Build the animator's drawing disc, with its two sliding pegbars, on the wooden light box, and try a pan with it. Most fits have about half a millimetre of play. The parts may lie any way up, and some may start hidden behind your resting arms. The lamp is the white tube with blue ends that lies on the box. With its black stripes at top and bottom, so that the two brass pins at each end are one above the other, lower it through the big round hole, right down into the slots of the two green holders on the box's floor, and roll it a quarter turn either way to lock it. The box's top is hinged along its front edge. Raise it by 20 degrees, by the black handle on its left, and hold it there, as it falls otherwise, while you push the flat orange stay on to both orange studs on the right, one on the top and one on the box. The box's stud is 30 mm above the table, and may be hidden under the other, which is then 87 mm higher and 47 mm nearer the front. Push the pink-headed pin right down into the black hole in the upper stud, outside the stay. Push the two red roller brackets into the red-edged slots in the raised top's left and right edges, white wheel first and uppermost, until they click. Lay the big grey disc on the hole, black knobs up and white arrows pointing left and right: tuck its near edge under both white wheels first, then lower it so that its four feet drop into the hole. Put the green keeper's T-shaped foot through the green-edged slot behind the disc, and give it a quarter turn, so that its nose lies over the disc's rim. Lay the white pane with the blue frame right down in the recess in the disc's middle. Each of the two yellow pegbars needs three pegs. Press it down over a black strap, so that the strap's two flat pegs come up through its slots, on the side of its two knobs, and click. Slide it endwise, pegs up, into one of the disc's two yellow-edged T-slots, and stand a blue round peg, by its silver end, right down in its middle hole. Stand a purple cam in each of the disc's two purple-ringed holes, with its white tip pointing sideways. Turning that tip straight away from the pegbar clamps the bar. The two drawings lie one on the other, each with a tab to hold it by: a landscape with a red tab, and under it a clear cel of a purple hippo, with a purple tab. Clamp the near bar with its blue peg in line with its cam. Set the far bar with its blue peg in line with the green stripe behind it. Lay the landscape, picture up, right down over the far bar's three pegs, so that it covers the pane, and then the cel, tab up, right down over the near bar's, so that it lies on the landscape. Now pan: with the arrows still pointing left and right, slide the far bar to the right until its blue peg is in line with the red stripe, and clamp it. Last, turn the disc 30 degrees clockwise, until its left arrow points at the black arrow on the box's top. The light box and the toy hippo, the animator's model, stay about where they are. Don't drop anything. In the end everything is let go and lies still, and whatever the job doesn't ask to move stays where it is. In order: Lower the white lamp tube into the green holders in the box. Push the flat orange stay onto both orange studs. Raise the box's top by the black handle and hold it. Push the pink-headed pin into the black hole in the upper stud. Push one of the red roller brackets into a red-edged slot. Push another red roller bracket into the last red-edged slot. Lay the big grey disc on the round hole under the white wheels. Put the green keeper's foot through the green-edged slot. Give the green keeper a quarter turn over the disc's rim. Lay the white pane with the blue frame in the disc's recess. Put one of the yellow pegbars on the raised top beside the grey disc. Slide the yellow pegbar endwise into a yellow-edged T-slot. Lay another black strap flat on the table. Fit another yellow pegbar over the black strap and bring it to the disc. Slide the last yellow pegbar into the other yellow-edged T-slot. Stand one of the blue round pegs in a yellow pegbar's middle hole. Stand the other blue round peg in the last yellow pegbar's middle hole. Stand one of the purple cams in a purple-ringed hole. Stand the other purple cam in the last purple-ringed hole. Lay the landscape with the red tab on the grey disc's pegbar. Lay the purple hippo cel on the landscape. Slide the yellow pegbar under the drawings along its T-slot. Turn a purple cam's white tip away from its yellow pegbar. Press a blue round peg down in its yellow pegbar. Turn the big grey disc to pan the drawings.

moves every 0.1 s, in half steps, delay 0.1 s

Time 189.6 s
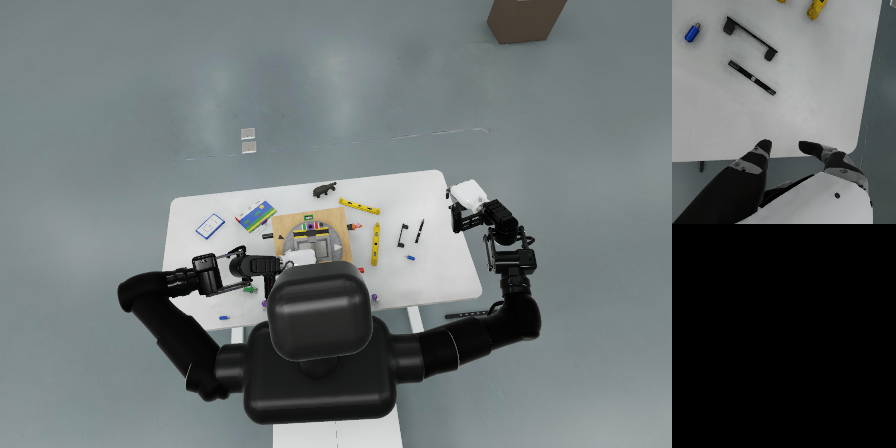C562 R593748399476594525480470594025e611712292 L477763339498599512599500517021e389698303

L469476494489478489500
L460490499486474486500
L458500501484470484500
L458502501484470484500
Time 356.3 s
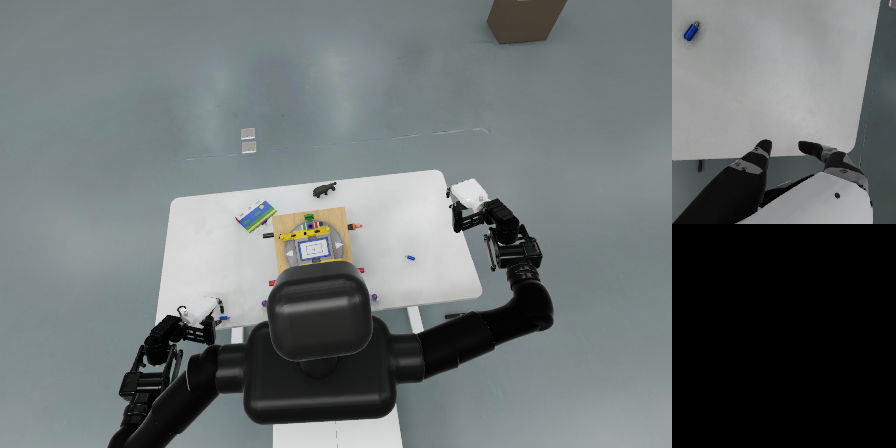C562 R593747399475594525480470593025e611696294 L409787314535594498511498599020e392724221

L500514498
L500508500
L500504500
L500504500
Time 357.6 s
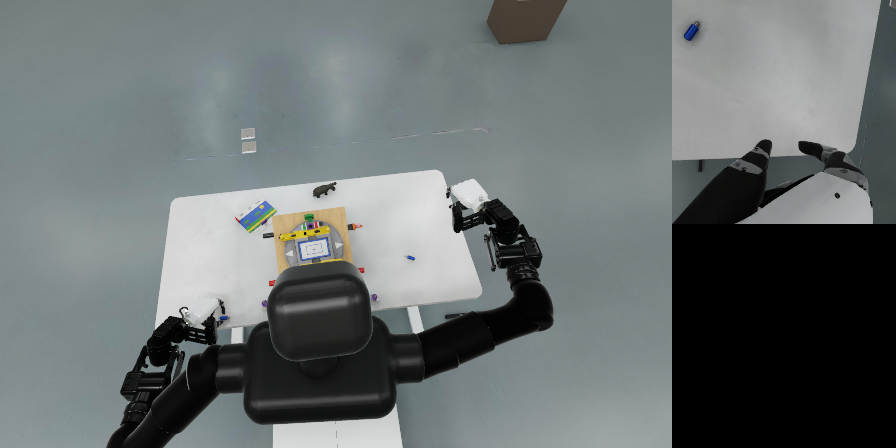C562 R593747399476594525480470593025e611696294 L409790314534594499511497599015e391724222

L500500500500500500494
L500500500500500500494
L500500500500500500494
L500484500
L500470500
L502462502
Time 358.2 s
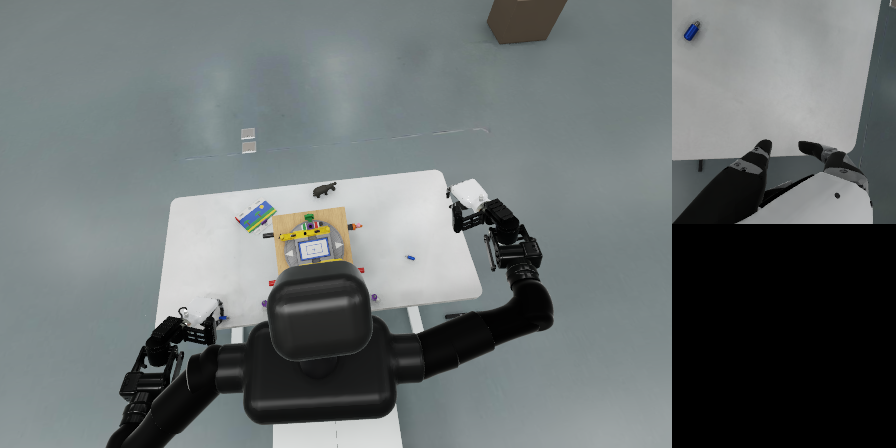C562 R593747399476594525480470593025e611696294 L408788314535594499510498599010e391723222

L502462500
L502478500
L502492500
hold
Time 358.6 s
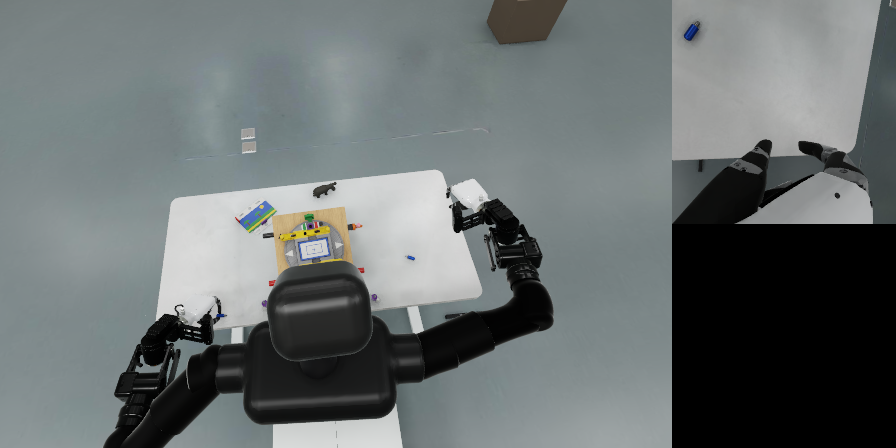C562 R593747399476594525480470593025e611696294 L408783314534594499510498599010e391721221

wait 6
L505486505501496490494
L511470509502490482494
L510470513503484476494
L516476518506482471494
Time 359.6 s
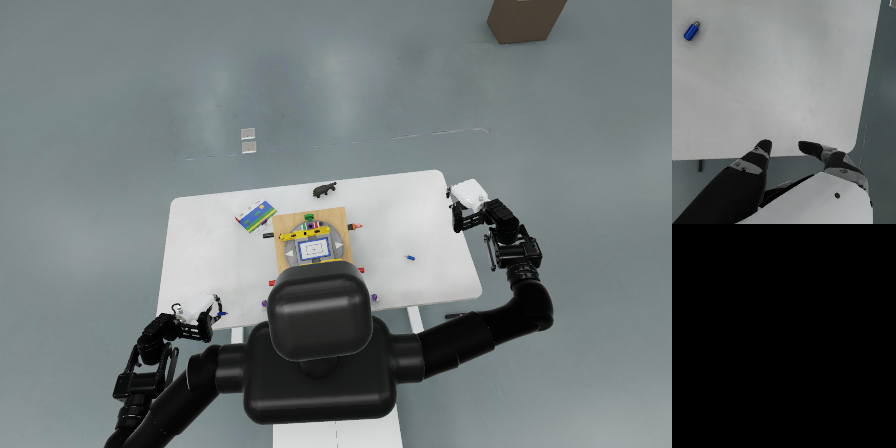C562 R593747399476594525480470593025e611696294 L411779315543590501506496600010e392722220

L514482520504480468494
L514486518502480468494
L516486518500480468494
L516486518500480468494
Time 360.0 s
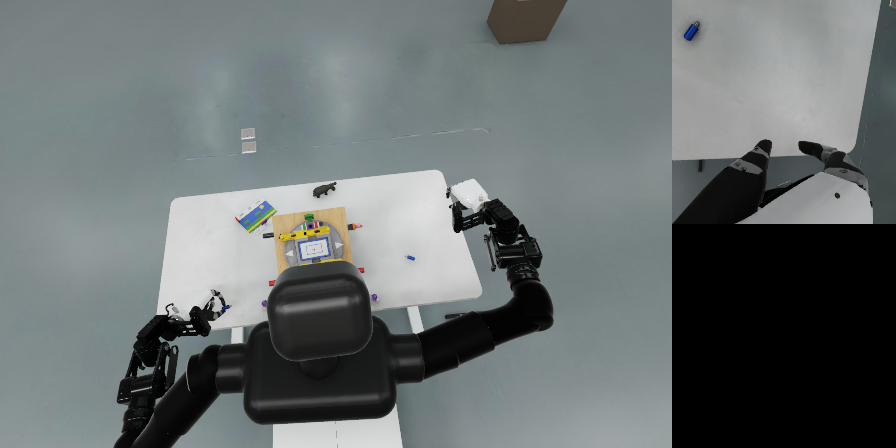C562 R593747399476594525480470593025e611696294 L414774319562578510491495599010e395727220

L514488518500480468494
L514490516498480467494
L516488516496482467494
L516488516496482465494
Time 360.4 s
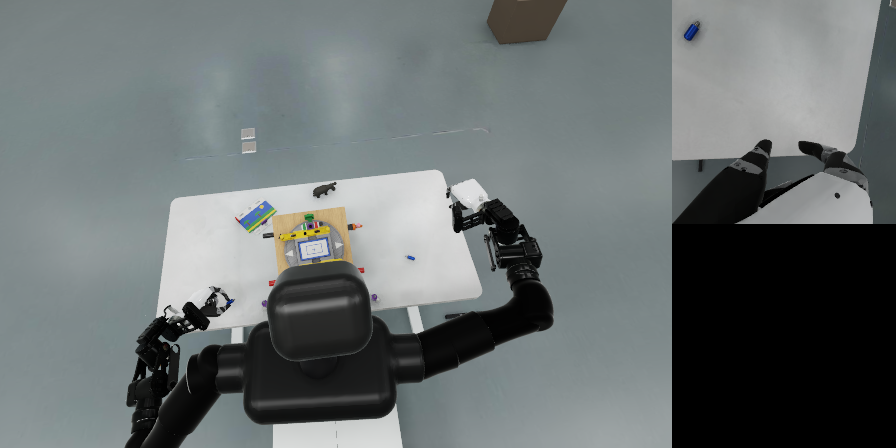C562 R593747399476594525480470593025e611696294 L418771322577561518477500597010e399733220

L516490516496482465494
L516490516494482467494
L516490516494484467494
L518490516494486467494
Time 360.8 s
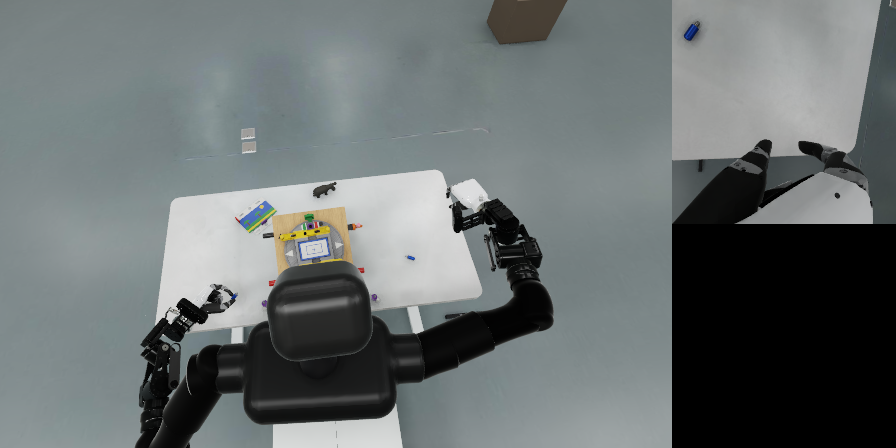C562 R593747399476594525480470593025e611696294 L421768325587541527466510594010e402737220

L516492516492484467494
L516490516492484467494
L518490518490486466494
L520490519490486466494
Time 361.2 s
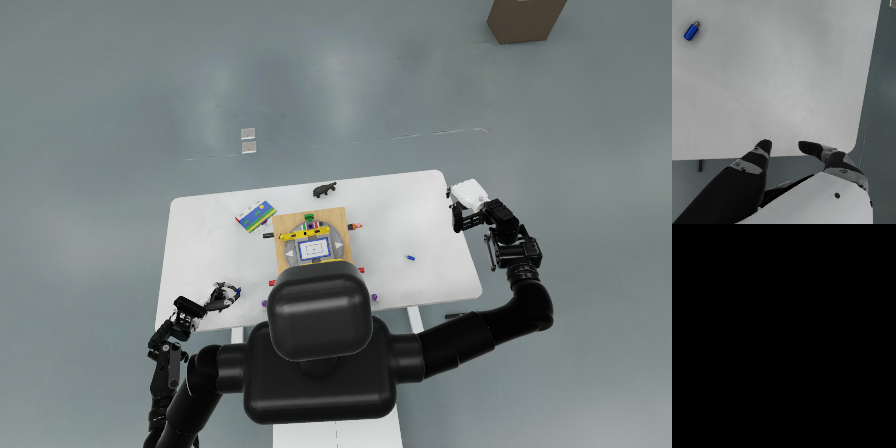C562 R593747399476594525480470593025e611696294 L424766328592520535461525589010e405741221

L520488519490488466494e515520506
L520488517490488466494
L520488519490488466494
L522490517488488466494
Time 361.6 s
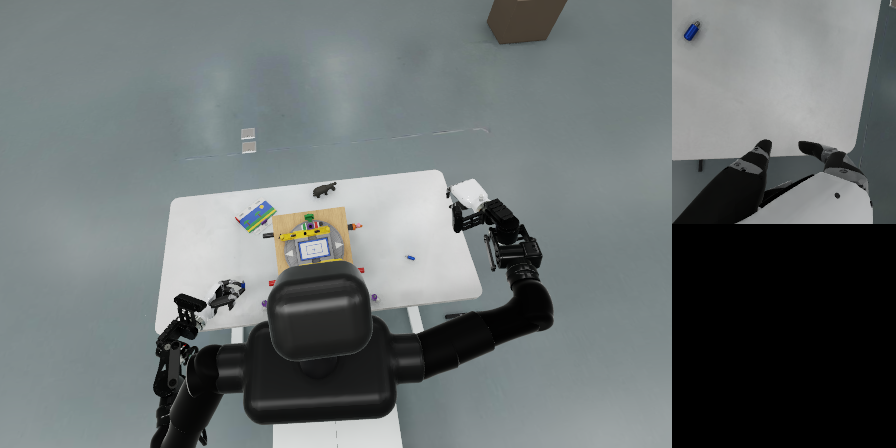C562 R593747399476594525480470593025e611696294 L428763332591500542462541582010e407744223

L522488519486490466494
L524488519484492466494e483496510
L524488519484492468494e472490511
L524492517484494470494
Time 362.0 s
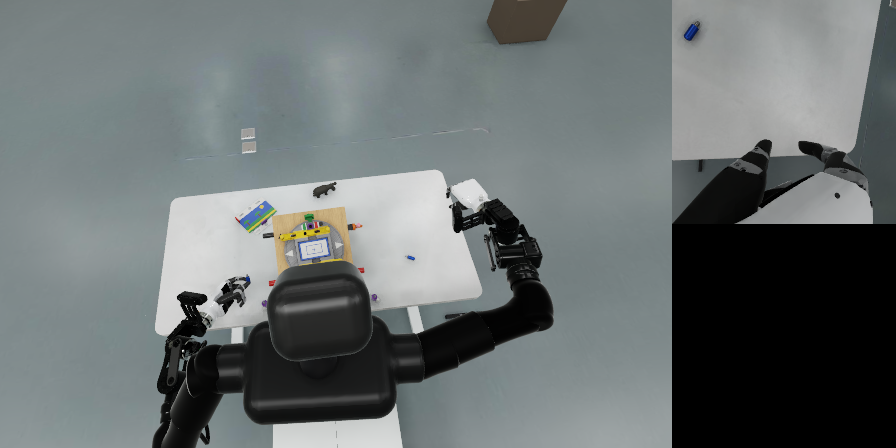C562 R593747399476594525480470593025e611696294 L432761336584481550468559574010e406745224

L524490517484496470494
L524488519482496467494e471494518
L525486521480496469494e463488523
L528490520479498473494
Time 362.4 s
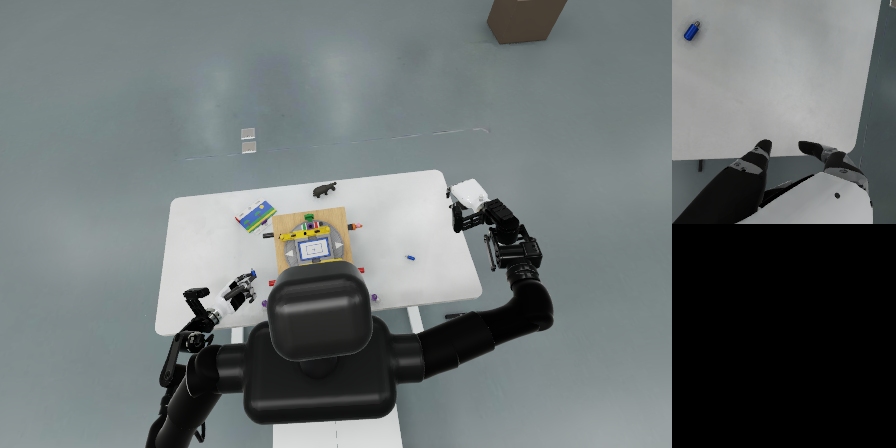C562 R593747399476594525480470593025e611696294 L437759340576469557482574564009e402745228

L530488520480498471494
L527486522480498469494e470496532
L527484522478500471494e461490539
L528490520475502475494
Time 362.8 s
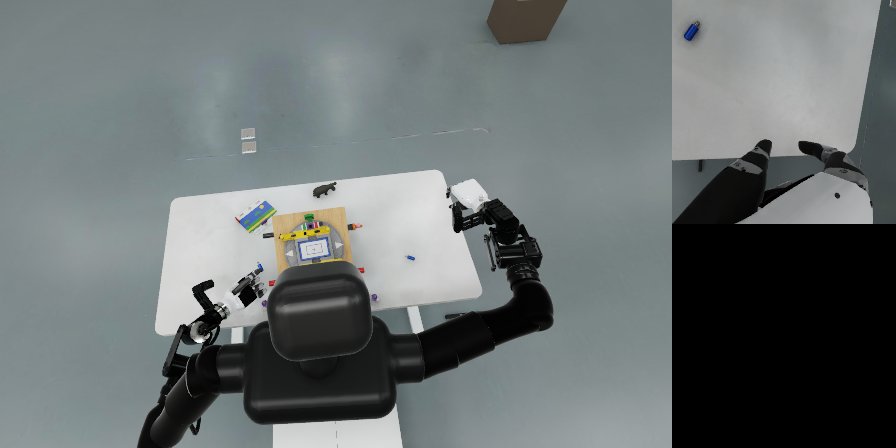C562 R593747399476594525480470593025e611696294 L442757344566462565499586551009e397745234

L529486522477502475494
L529484524477502473494e476500547
L531484524475502473494e469494552
L527492524473504478494
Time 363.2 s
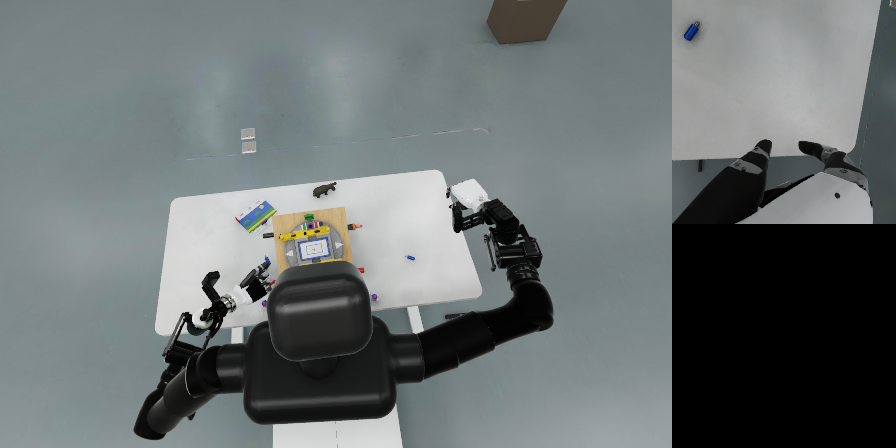C562 R593747399476594525480470593025e611696294 L449754348559462571519592534009e393746242

L527488526475504479494
L527486526475504477494
L529486526473504476494e484496558
L529486526471504476494e482490560
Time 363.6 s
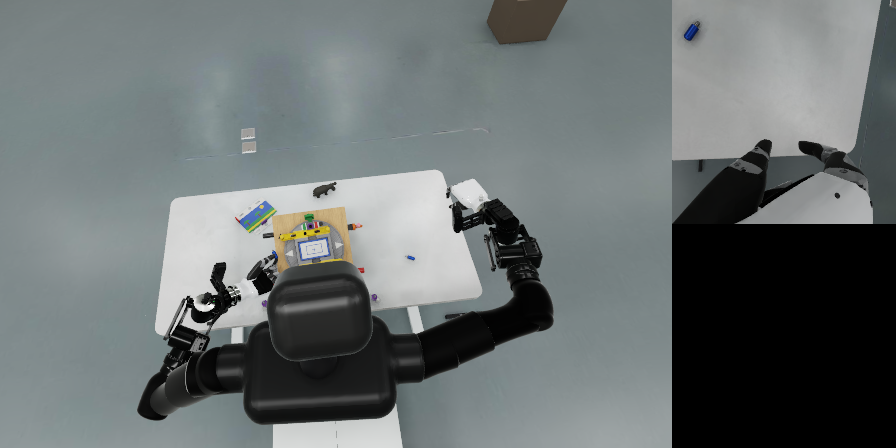C562 R593747399476594525480470593025e611696294 L455752352555467577536592514009e391747253

L518492520477504487494
L514494518485502490494
L514494514485502488494
L514496514485502490494e473468535
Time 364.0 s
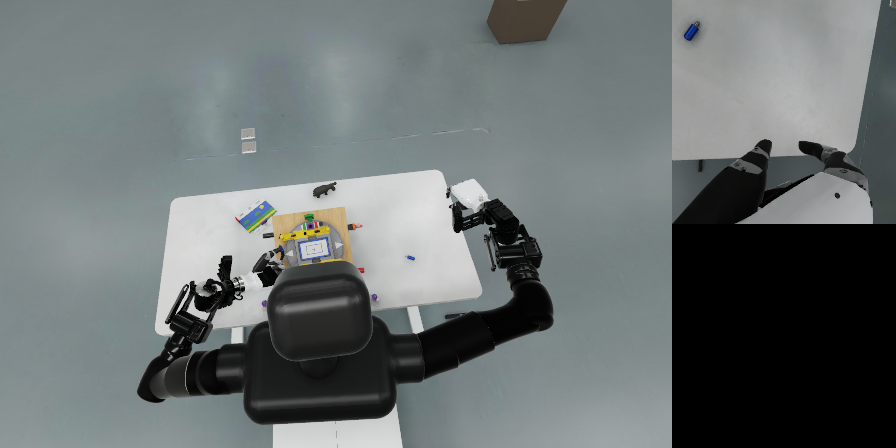C562 R593747399476594525480470593025e611696294 L459751356553473581547588498009e389746262

L510498513485502494494
L510498513487502494494
L510498513485500492494
L510498513485500490494
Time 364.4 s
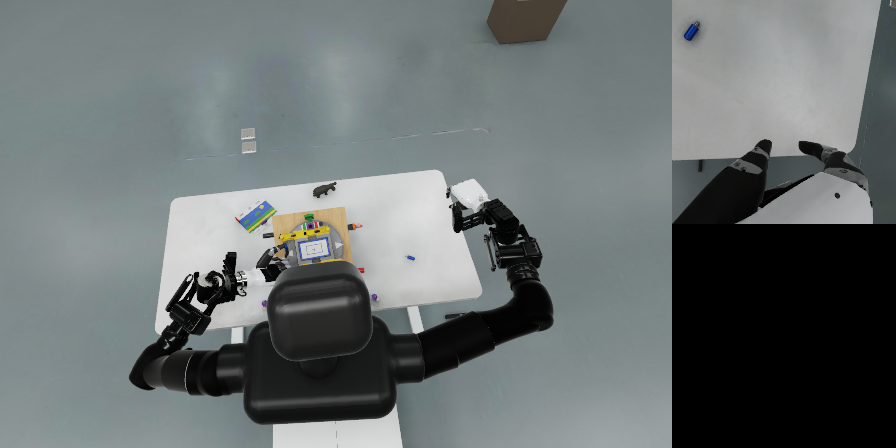C562 R593747399476594525480470593025e611696294 L462750358552478583554583488009e385740269

L516496518479502487494
L523494523472504482494e487456557
L523492527470502484494e490454559
L518492529472502484494
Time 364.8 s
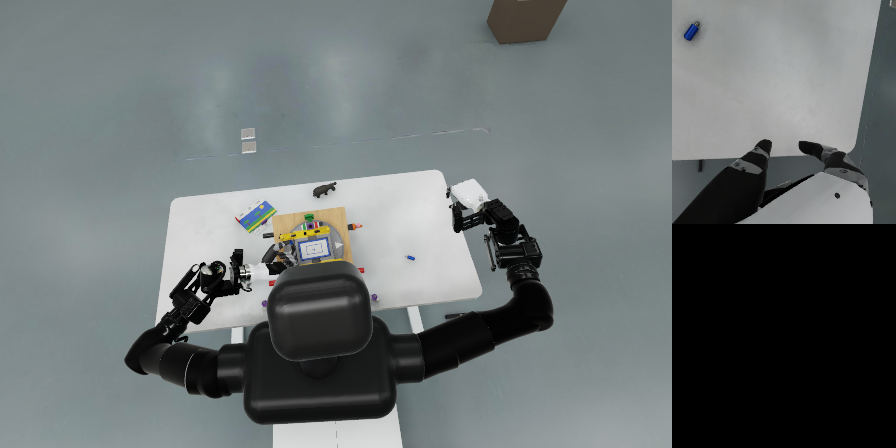C562 R593747399476594525480470593025e611696294 L467749361551488585564572472009e383735277

L512494516485502492494
L512496514485500492494
L517498512479500487494e502476531
L514498516483500490494
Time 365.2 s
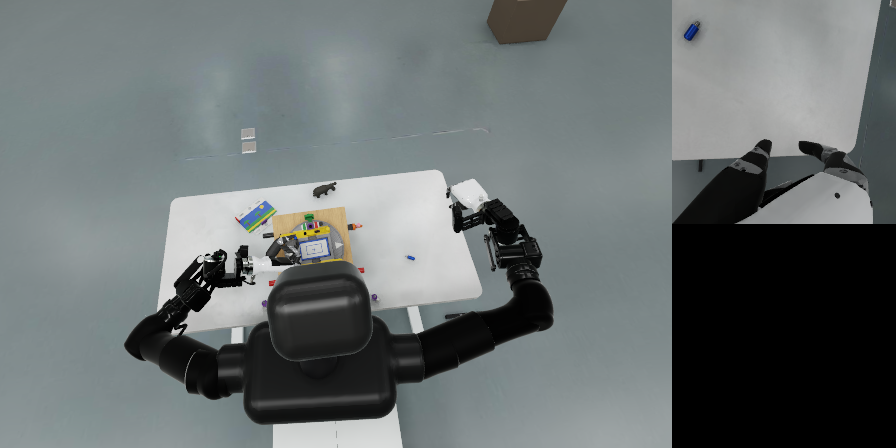C562 R593747399476594525480470593025e611696294 L470748364551496586570560461009e383730284

L507498511492500497494
L509500507491502495494e500480518
L511500507487502492494e501474522
L508498513487500494494
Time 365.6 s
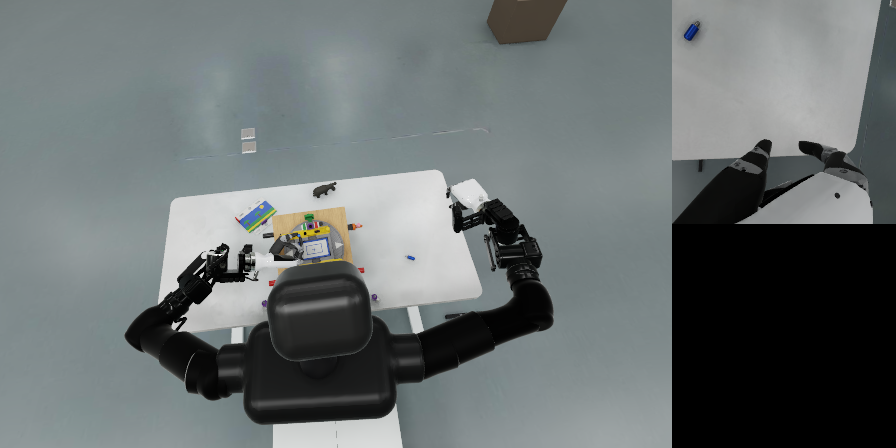C562 R593747399476594525480470593025e611696294 L473748365551502586573552456009e384727289

L510498513487498492494
L511500507489500493494
L506502503494502497494e498480512
Le497480508
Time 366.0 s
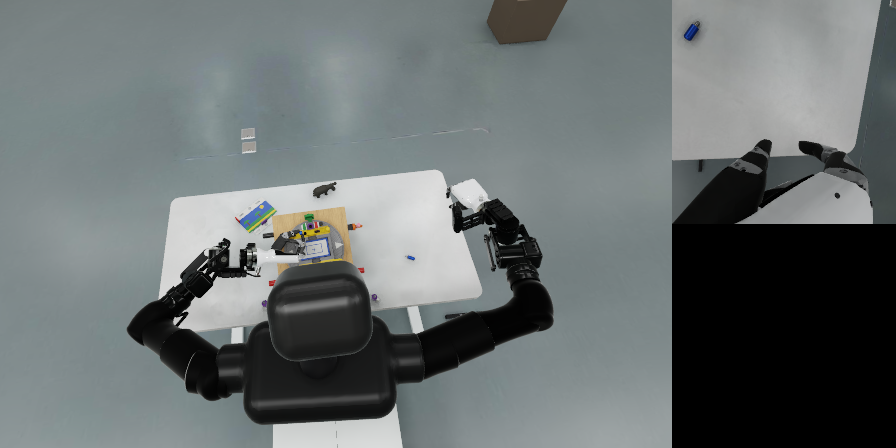C562 R593747399476594525480470593025e611696294 L474747367551506586575545452009e384725292

L498498504
hold
hold
hold
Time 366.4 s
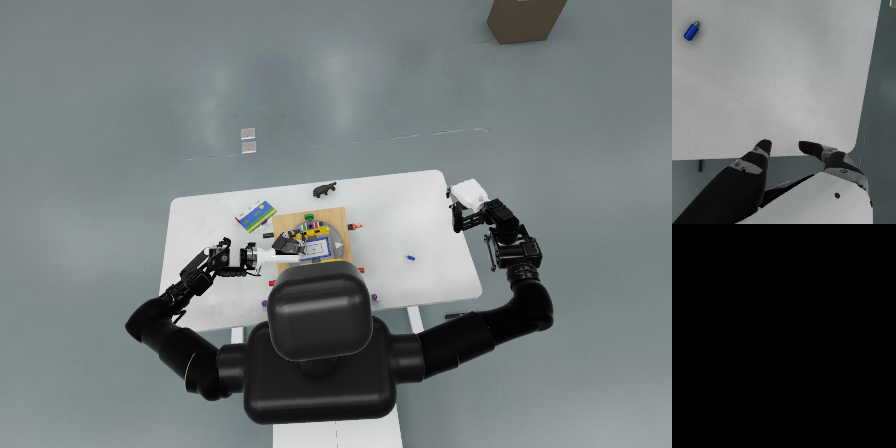C562 R593747399476594525480470593025e611696294 L474747367551506586575545452009e384723293

hold
L507506507491500495494
L512510514481498490494
L513508512487500492494
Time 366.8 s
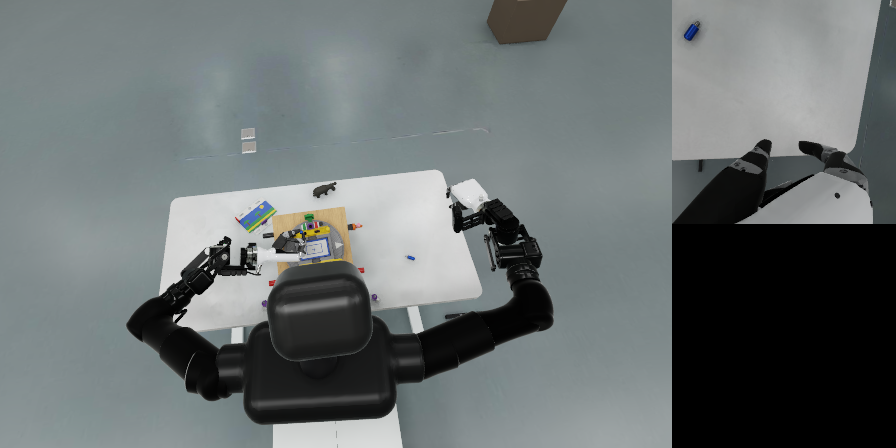C562 R593747399476594525480470593025e611696294 L475748368551509586577540450009e385723294

L507510507e504480517
L501512504e500478512
L497512508
L497512508
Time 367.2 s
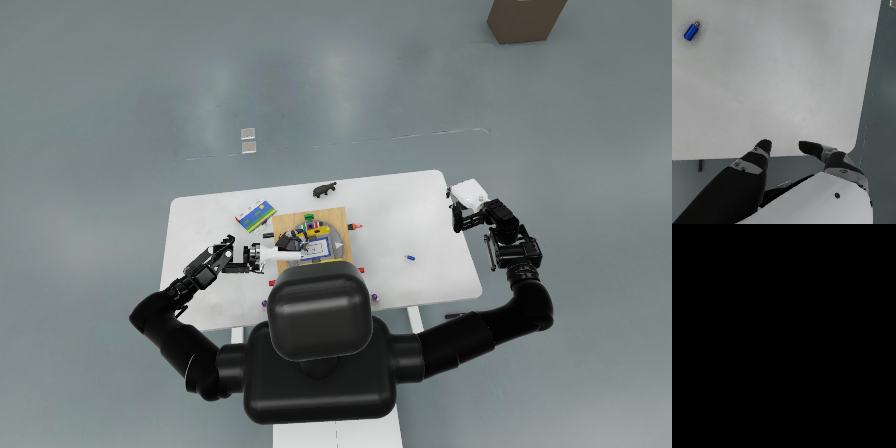C562 R593747399476594525480470593025e611696294 L476750370552512585577537448009e386722297

L501512506
L501514504e502482512
L502510502e500474512
hold
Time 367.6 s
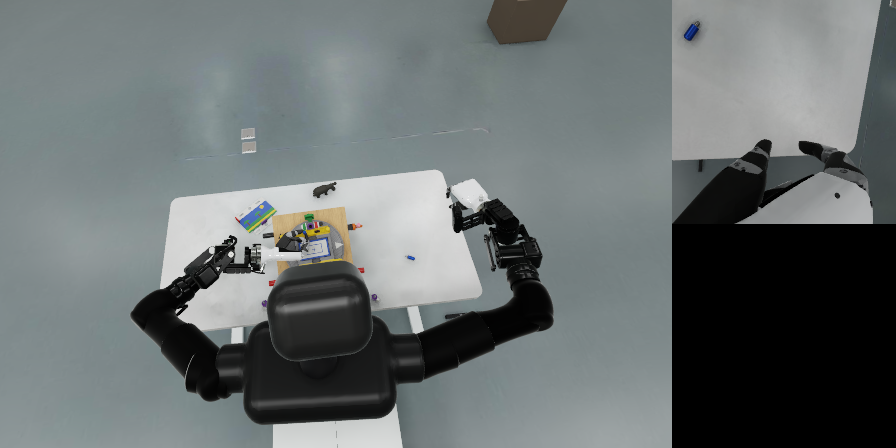C562 R593747399476594525480470593025e611696294 L476753371552512585577536448009e387721298

L498496502
hold
hold
hold
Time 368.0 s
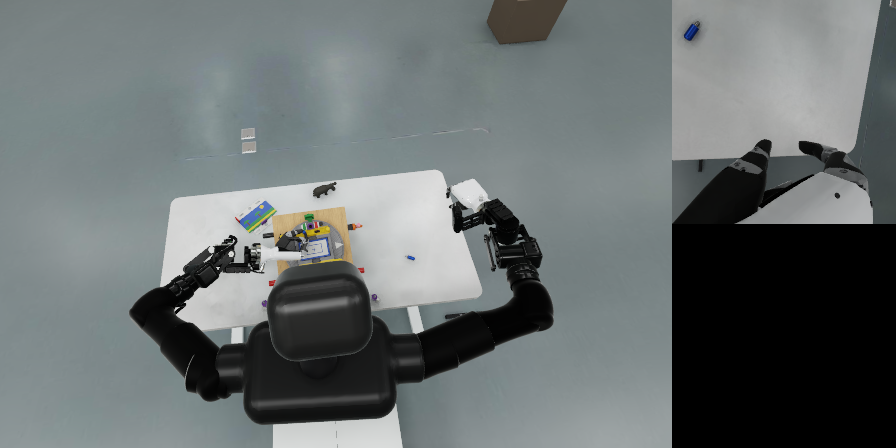C562 R593747399476594525480470593025e611696294 L476753371551511585577537448009e387719299

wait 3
L502504500
L502506502
L499510504e503486510
L499512504e505484511
L497510506
L499510506
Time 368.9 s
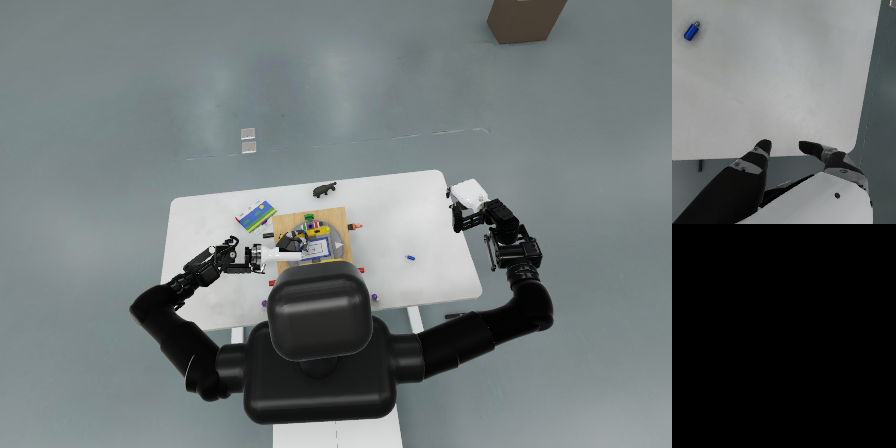C562 R593747399476594525480470593025e611696294 L476755371552511585577537448009e387717300

L499510504
L500508502
L500508502
L500508502
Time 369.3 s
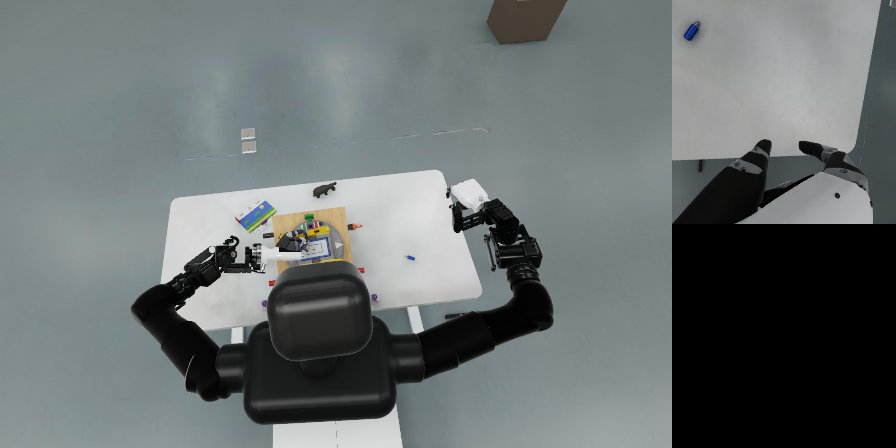C562 R593747399476594525480470593025e611696294 L476756372552511585577537448009e388717300

L500506502e503490506
L500504502e501490506
hold
L498502502
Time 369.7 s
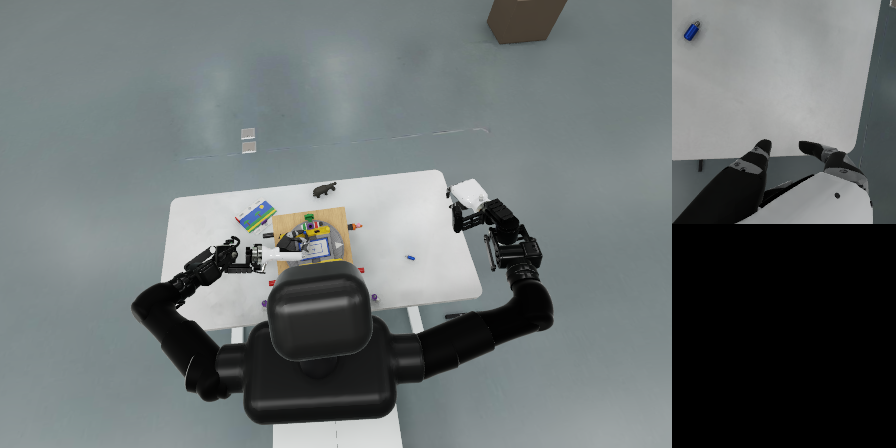C562 R593747399476594525480470593025e611696294 L476756372552511585577537448009e388716301

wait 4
L498502500500498500524
L498502500500498500524
L500502500498500500515
L502498498498502498505
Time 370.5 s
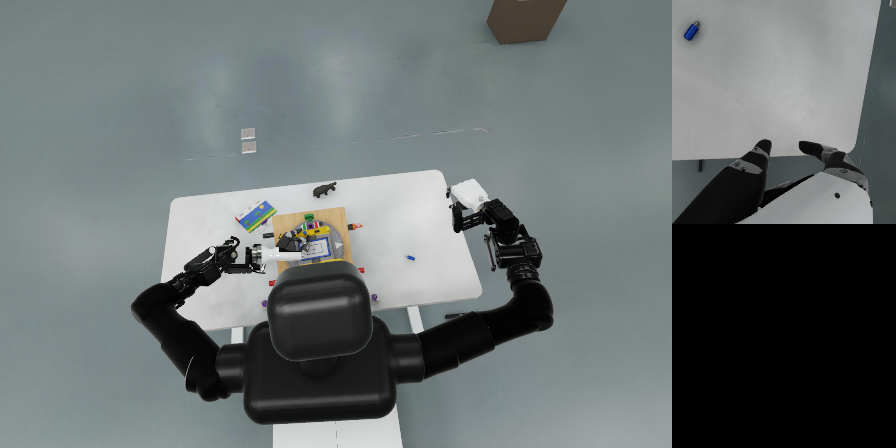C562 R593747399476594525480470593025e611696294 L476757372551512585577537449023e388717301

L502496498
L502500498
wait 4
L500500500
R484518482495508505500 L501482494
R470536466491514509500 L501464490
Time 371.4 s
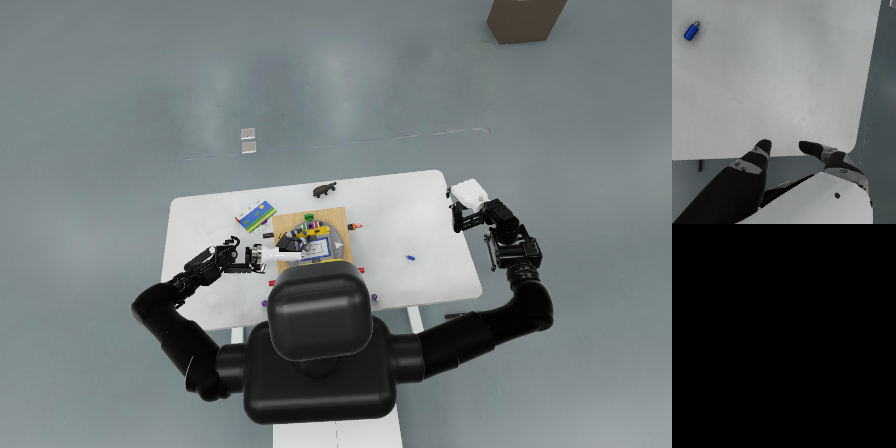C562 R593748399475594525481470594025e611696294 L476756372552512585577536448024e388716301

R466548453489514511500 L492460487507498505500
R468548451489516511500 L484470484511498511500
R469546456489514511500 L482478486511498511500
R467544455489514511500 L479484487514498514500
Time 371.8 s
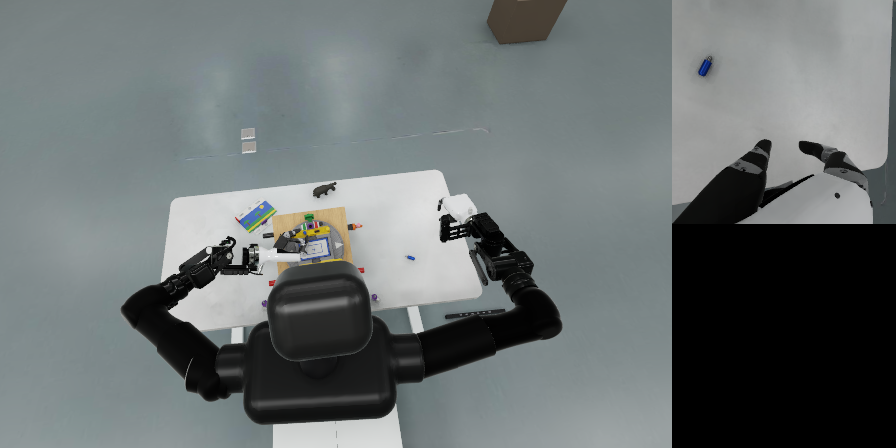C562 R586757391470593521494476597025e613695290 L475751369551511586576542450024e385712298

R467546455489516511500 L474494485518498518500
R467546455491514511500 L472496484518500518500e485468478
R467546455491514511500 L473498488518500518500e486468480
R465546455489514511500 L475494491518498518500
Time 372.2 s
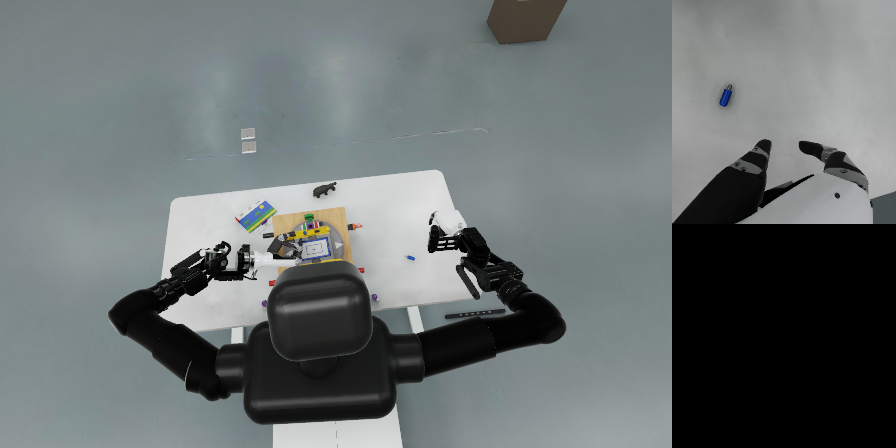C562 R579766383465592518507483598025e613695288 L470750366549506587570557456024e381707293

R463546457489514511500 L477496491518498518500
R461546457489514511500 L475498491520498521500
R463544457491512511500 L473498490520498521500
R468536466493510509500 L477496493516500516500
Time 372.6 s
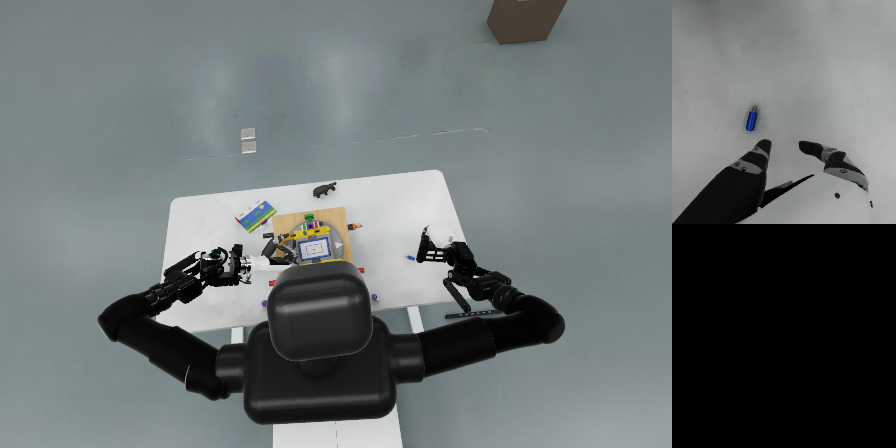C562 R573775374460590516518491598025e613697288 L465750364548502588561572466024e379704289

R477532473493508507500 L479498493516500516500
R480528479493506507500 L478498495516498516500
R484524482495504505500 L483498494512498514500
R486518486498504504500 L486498496511498511500
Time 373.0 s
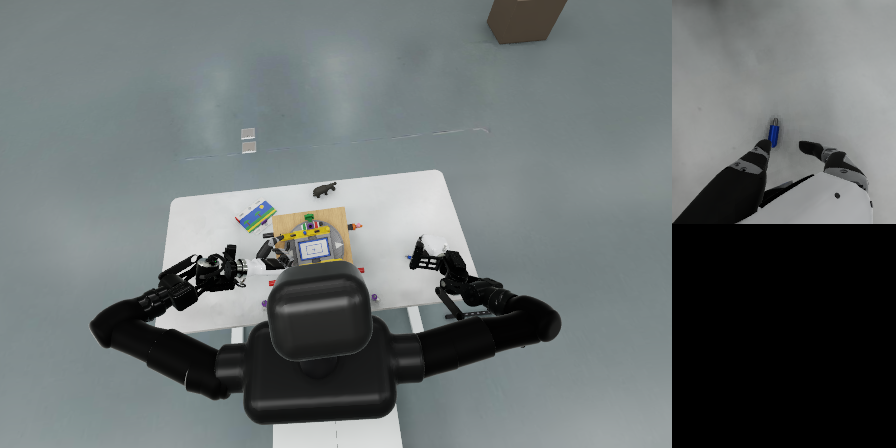C562 R569781369457589514524497597025e613700289 L461750363548497588552582474024e378701286

R493518493 L486498496511500511500
R496516498 L486498496509500509500
R498514500 L488498498507498509500
R498512500 L490498499507500509500
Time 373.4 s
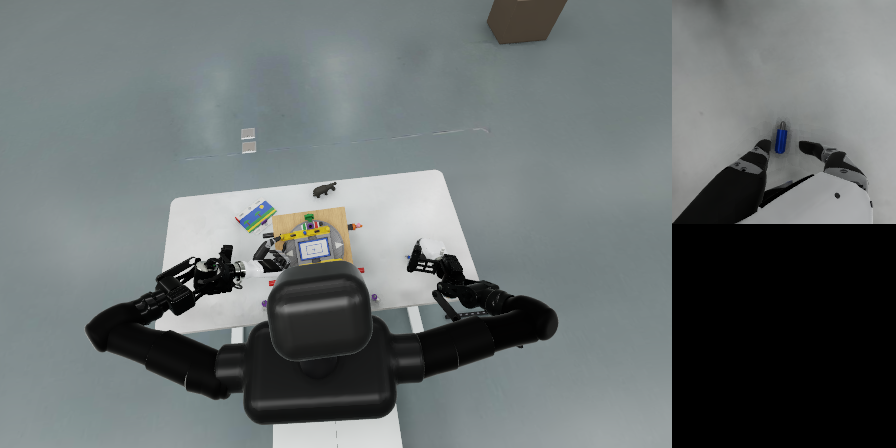C562 R567784368456589514526498597026e613702290 L458750362548495588545587480024e377700284

R500512500 L490498497507500507500
R500512500 L490498497507500507500
R500512500 L492498497507500507500
R498506500 L494500499
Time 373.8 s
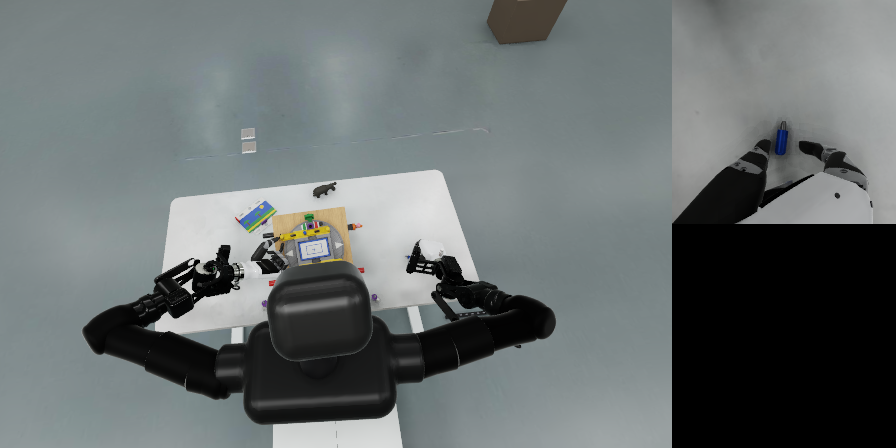C562 R567786368456589514526498597026e613703291 L456749362549493587540590484024e376700282

hold
hold
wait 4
R500504500
R500508500
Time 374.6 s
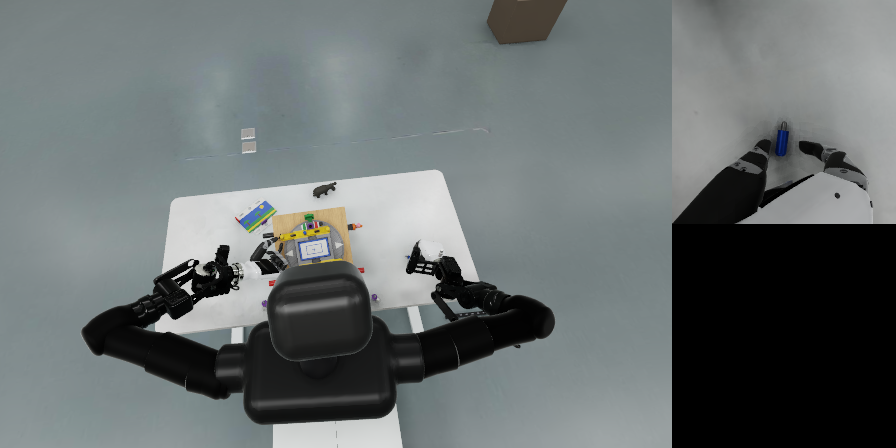C562 R567787368456589514526498597026e613704291 L456749362548493587539591486024e376699282

R500512498
R500512498
R500510498
R502506500
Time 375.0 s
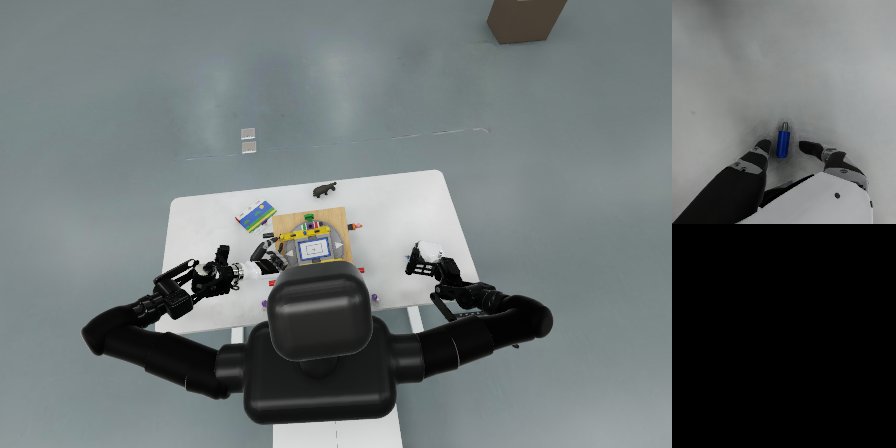C562 R567789368456589514526498597026e612705292 L456749362548493587539591486024e376699282

R502506500
R502506500
R500504500
hold
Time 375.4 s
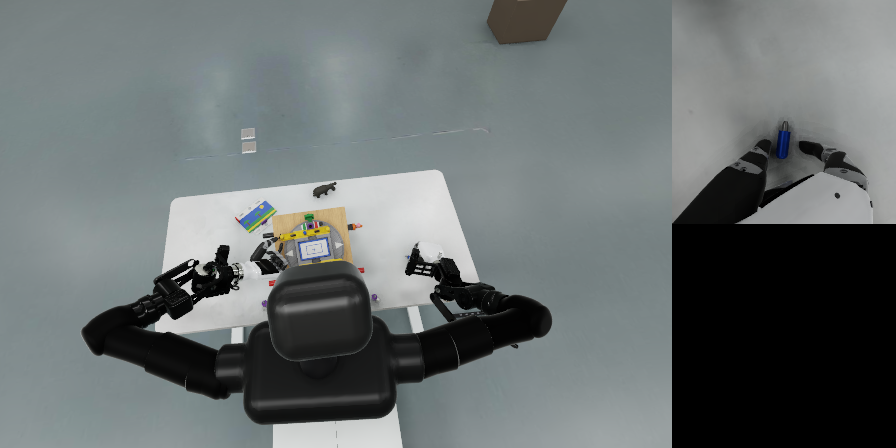C562 R567790368456589514526498597026e612705292 L456749362548493587539591486024e376699282

hold
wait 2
R502500498500498500472
R502500498500498500472
R504502501500500498494
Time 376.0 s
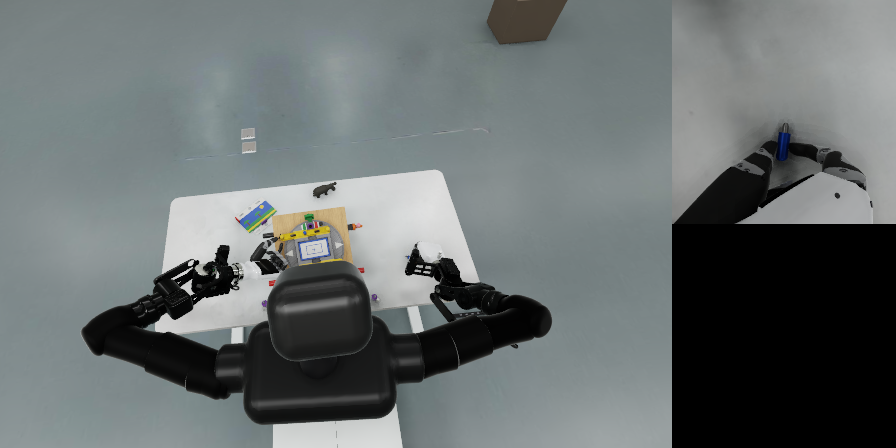C562 R567790368455588514525498597010e612706292 L456749362548493587539591486024e376699282

R502502500500500500494
R498500500498500500494
R500486498
R500470498
